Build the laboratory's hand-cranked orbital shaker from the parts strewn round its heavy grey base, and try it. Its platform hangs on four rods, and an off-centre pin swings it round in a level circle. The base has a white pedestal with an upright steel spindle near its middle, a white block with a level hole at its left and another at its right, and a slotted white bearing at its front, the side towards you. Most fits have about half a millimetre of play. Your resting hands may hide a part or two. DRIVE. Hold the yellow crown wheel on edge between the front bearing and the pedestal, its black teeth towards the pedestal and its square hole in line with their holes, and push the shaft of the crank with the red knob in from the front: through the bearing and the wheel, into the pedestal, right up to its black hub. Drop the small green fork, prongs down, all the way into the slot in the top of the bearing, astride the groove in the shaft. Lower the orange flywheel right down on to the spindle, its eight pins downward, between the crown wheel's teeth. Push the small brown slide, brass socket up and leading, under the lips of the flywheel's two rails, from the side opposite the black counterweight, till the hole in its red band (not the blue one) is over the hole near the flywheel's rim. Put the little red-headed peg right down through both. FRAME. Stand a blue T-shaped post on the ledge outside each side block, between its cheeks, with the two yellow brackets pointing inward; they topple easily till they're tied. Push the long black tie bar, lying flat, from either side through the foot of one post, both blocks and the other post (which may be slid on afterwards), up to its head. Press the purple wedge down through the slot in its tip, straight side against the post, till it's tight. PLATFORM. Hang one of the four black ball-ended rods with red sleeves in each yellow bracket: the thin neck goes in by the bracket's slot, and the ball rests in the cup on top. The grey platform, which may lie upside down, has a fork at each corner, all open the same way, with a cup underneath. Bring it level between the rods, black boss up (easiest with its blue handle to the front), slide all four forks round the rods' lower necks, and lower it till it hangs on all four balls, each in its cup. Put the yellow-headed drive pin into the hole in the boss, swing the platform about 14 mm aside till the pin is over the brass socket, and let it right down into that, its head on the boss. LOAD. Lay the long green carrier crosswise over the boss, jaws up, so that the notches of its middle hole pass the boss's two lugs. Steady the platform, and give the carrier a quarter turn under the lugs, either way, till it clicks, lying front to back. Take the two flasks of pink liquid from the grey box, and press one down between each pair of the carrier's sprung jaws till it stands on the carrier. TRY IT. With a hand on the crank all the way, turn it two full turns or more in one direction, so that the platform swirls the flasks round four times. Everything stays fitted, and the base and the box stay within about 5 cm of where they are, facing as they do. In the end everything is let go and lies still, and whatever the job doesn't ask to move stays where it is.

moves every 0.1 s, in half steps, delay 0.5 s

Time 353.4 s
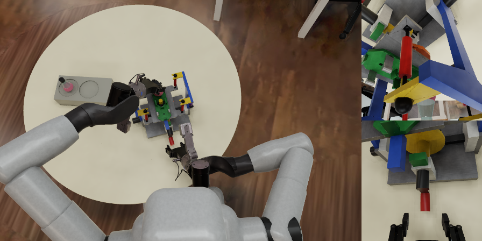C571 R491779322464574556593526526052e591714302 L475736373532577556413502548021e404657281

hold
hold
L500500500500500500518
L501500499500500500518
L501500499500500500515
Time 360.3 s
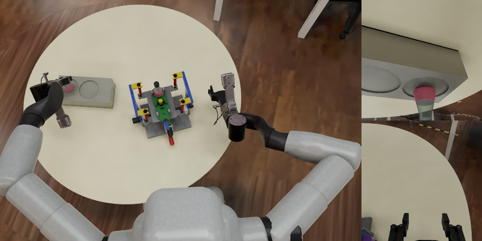C571 R537758380485550585598500517052e612693291 L371762391482577561404500472036e392680278

L500500500500500500476
L500500500500500500480
L500500500500500500480
L500500500500500500480
L500488500
L500476500
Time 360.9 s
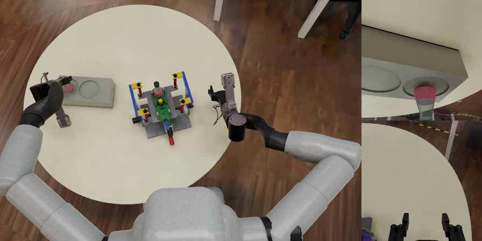C571 R537758380485550585598500517052e612693291 L371761391482577561404501472022e392680278

L500466500
L500464503
L500466503e490498487
L500464503e490500487
L503468500
L503470500
L501476501
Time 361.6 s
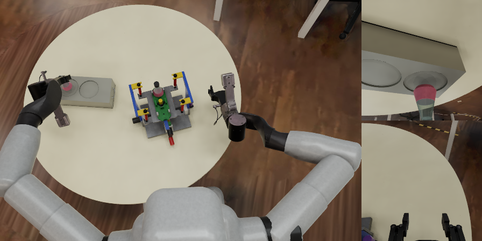C571 R537758380485550585598500517052e612693291 L371758391482577561404500472022e392678277

L499488501
hold
hold
hold
L514490506501500499490e500496500
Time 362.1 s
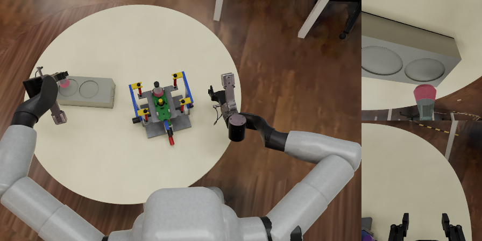C571 R537758380485550585598500517052e612693291 L371750391482577561404500472022e390677275

L550468524509502497490e507486504
L607438545514506495490e514474512
L657410554517508492490e524460516
L694388546519508490490e531450518
L719378526517508489490e535440516
L731382492512508489490e539432512
L724398454504508493490e542428507
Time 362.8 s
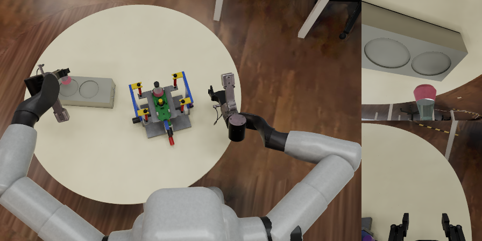C571 R537758380485550585598500517052e612693291 L380744395484574565404503472022e392673275

L707418418497506500490e545426501
L678442390491504505490e547428494
L644464376487502510490e545432490
L604484372486500514490e541440485
L569496381487500515490e536450485
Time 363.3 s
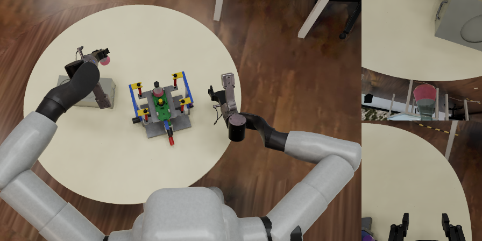C571 R537758380485550585598500517052e612693291 L425721398492569572404515476022e399662278

L542500405490500515490e526462486
L520500442494500511490e517478492
L509498478e509490497
L501500496
hold
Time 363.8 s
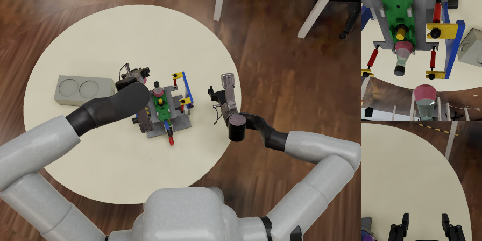C571 R537758380485550585598500517052e612693291 L463712366487576564404505474022e409646277

hold
hold
L510510496e508500506
L534538484e524504522
L560570470e545508538
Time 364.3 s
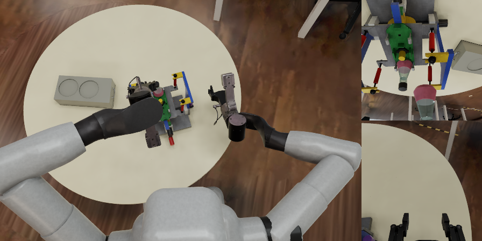C571 R537758380485550585598500517052e612693291 L465712359483577562403500474022e413642276

L574586456e556514546
L569582453e554516542
L546558464e539512529
L520526483e518506513
L504506496
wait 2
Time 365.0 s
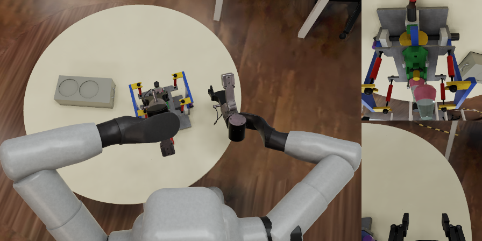C571 R537758380485550585598500517052e612693291 L476724354483577562404500473022e420643281

hold
L500508500
L501514499
L501514499e519484493
L500514500e523478492
L494508503
L496510501
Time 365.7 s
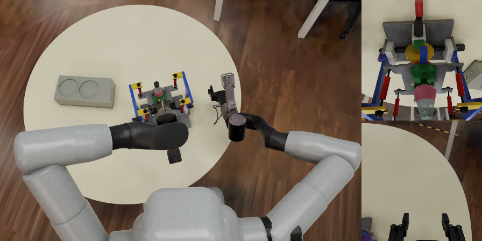C571 R537758380485550585598500517052e612693291 L480729351483577562404500474022e425644285

L497508500
L500510500e516486493
L500510500e519486493
L497508500
L497510500
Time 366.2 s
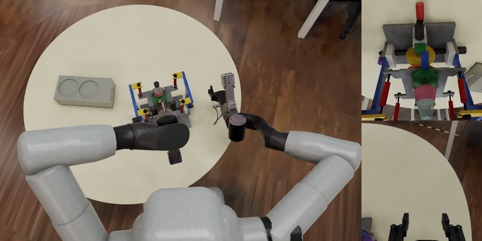C571 R537758380485550585598500517052e612693291 L481732351483577562404500474022e428642284

L497510500
L496512499
L499512499
L499512499
L499512499
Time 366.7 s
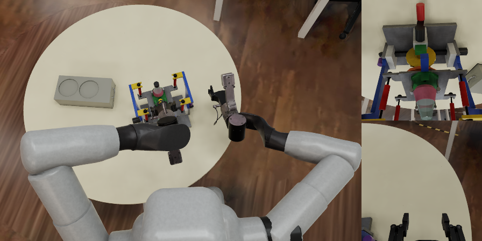C571 R537758380485550585598500517052e612693291 L481734351483577562403500474022e430641284

L497512500
L497512500
L497510500
L500506500
hold
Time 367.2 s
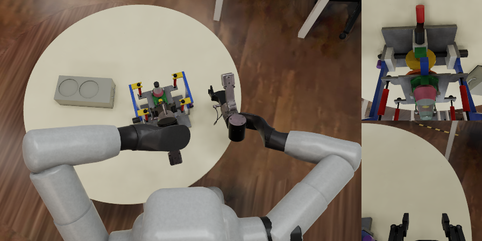C571 R537758380485550585598500517052e612693291 L481736350483577562404500474022e430642285

hold
hold
hold
L499502501499500499517
L499502501499500499517
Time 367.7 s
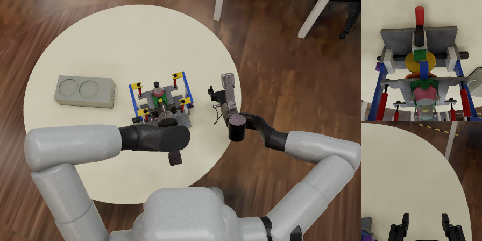C571 R537758380485550585598500517052e612693291 L481738350483577562403500474022e431642285

L497500500500498500514
hold
hold
hold
hold
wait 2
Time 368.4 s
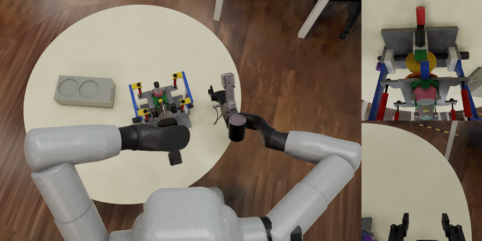C571 R537758380485550585598500517052e612693291 L481738351483577562404500474036e430642286

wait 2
L501502496497500497500e494504500
L509502489493496490500e477512502
L517500478488492476500e456524503
L523498469482486464500e434536500
L523490464480482456500e417550497
L521478464477478450500e404562490
L509464466476476446500e397572477
L496452473476472443500e395580463
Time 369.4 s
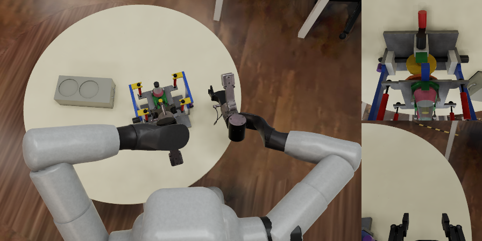C571 R537758380485550585598500517052e612693291 L481738349485580559404504471036e427644286

L478444477477470442500e395584448
L459438484480468444500e402582433
L438436487484466449500e412578420
L425436489488466453500e423572411
L417442488489468460500e438560407
